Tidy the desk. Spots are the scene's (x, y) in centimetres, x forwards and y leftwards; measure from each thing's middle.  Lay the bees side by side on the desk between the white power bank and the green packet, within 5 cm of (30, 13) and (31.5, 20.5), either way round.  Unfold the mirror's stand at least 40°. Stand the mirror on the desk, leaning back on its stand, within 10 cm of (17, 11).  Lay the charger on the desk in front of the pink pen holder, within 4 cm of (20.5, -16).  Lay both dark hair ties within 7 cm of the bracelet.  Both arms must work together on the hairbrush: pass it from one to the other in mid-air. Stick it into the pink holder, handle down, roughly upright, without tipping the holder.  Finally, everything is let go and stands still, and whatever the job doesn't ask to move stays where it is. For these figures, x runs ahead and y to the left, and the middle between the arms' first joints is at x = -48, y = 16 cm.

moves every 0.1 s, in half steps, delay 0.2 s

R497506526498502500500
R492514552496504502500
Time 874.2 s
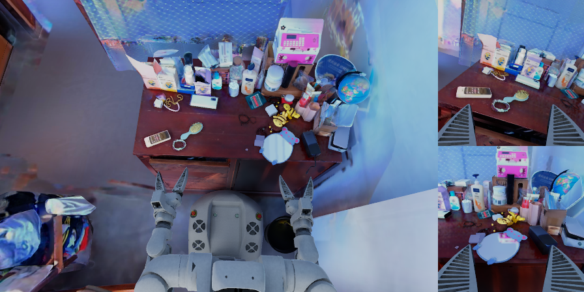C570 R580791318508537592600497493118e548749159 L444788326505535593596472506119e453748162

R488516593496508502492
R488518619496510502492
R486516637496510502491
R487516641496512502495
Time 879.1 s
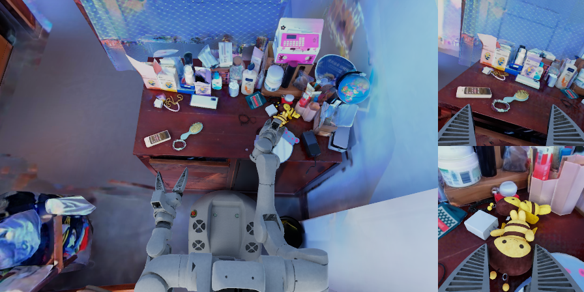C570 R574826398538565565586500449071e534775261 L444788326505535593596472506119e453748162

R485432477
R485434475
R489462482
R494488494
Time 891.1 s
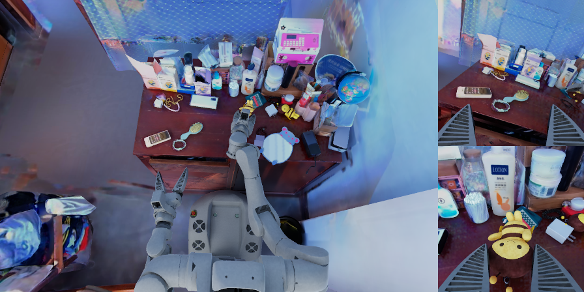C570 R530812406519565574597500475072e531770266 L444788326505535593596472506119e453748162

R415512558506464498500
R417520564508466498500
R456536554504480498500
R490546545504494500500e522484533
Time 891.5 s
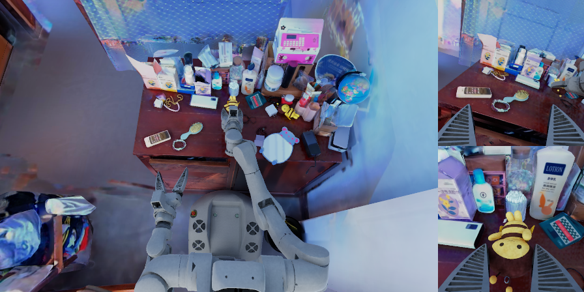C570 R511816415500563577600500500072e536770272 L444788326505535593596472506119e453748162

R501534530e517492521
R509520520
R503504512502500500514
R498496506502500500511
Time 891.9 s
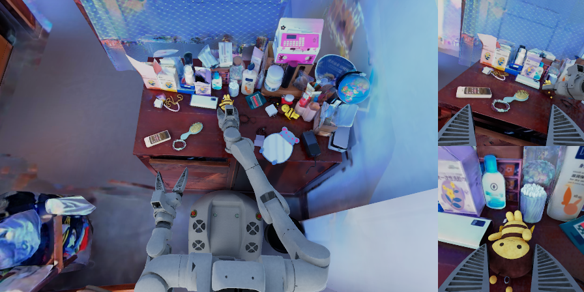C570 R508826421496562578600500505072e539768277 L444788326505535593596472506119e453748162

R498492506502500500506
R498492506
R498492506
R498490506
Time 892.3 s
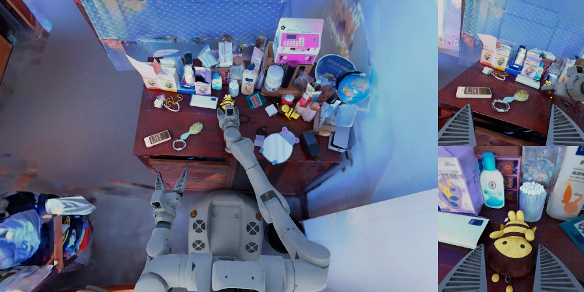C570 R508827422496563578600500505081e540767277 L444788326505535593596472506119e453748162

R498490506
R498494504
R498494504
R498494504
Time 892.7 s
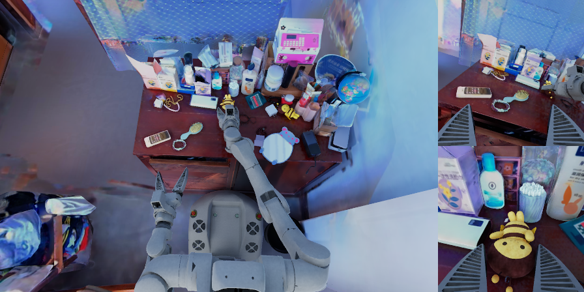C570 R508826422496562578600500505081e540767277 L444788326505535593596472506119e453748162

R498494504
R498494504
R498496502
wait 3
R500474490
R501448480
R524434463496498498500
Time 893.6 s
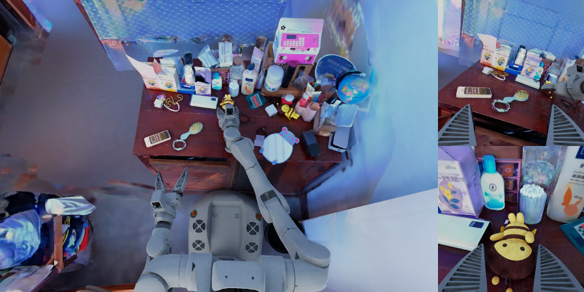C570 R508824422496561579600500505081e540767277 L444788326505535593596472506119e453748162

R546426452494496498500
R592458458490494498500
R625496466486492497500
R645514469486490495500
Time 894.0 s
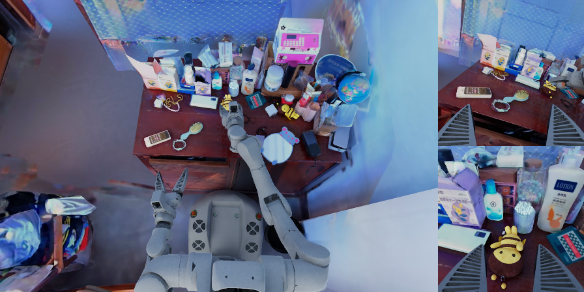C570 R513809416494563578600500508081e544770276 L444788326505535593596472506119e453748162

R643512471488490495500e615506515
R647510473488492495500e625496516
R655504477488492495500
R655502477488492495505
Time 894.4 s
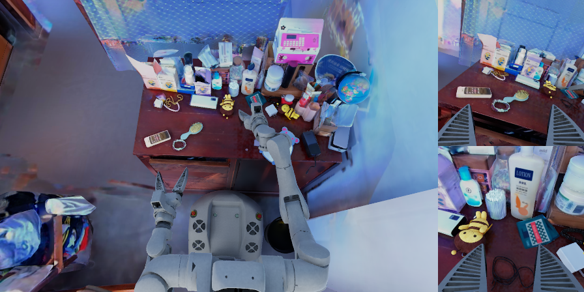C570 R538810410489570571599500515081e562772278 L444788326505535593596472506119e453748162

R653502477488492495505
R655504475488492495500
R655504475488492493500
R647498479490494494500e621424486
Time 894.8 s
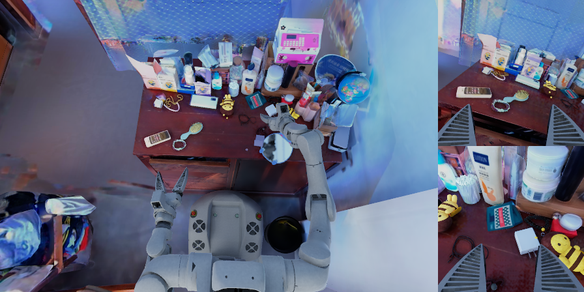C570 R565811405485576563597500523084e586766279 L444788326505535593596472506119e453748162

R639492483490496494500e606422487
R618486493494500494500
R582482500498500498500
R540492500
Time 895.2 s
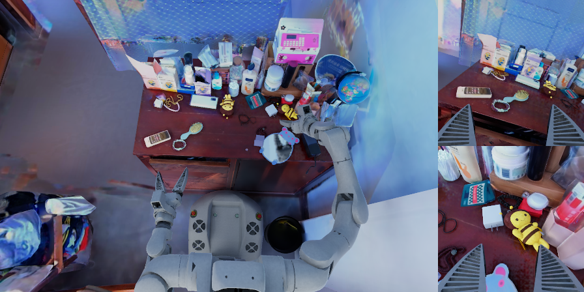C570 R590813399484582555596500529084e607754277 L444788326505535593596472506119e453748162

R520492501
R504496500
hold
hold
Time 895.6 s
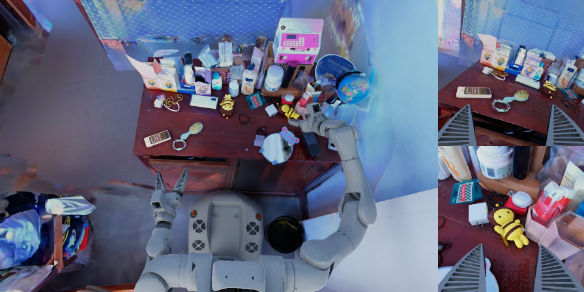C570 R597812400484582554596500529084e611750277 L444788326505535593596472506119e453748162

R496516508500510500500
R491532516500522500500
R480562509496516502500
R478576505496506502500
R494558508e494508498
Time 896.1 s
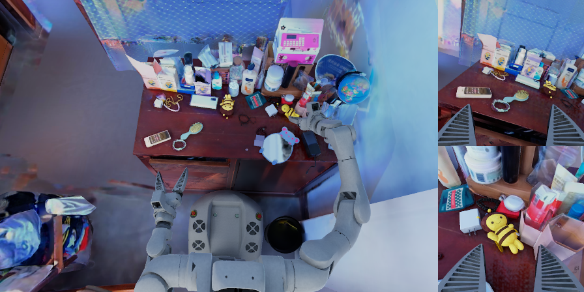C570 R598814403489581557598499520084e607753278 L444788326505535593596472506119e453748162

R496542506e502500498
R503512514
R495498518
R478498511500494500500
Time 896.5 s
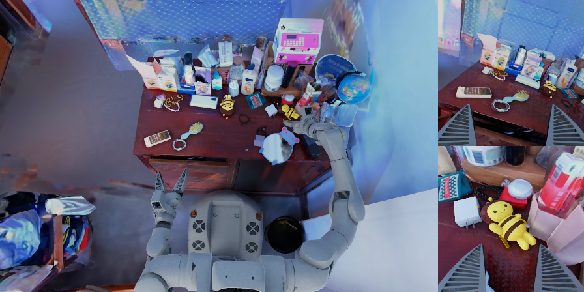C570 R595825404490582556598500518084e604756278 L444788326505535593596472506119e453748162

R472498501500490500500
R470496495500488500495
R470498491502486498495
R472496491502486500492
